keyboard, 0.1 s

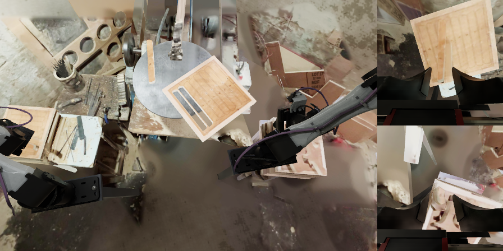R 412 899 291, -21 80 56, 97 9 24, 67. L -694 881 199, -64 75 17, 33 7 94, 57. Camera 702, 0 96 29, 100 0 0

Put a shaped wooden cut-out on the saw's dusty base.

R> f2 s1 x1 L> a1 f4 w1 x2
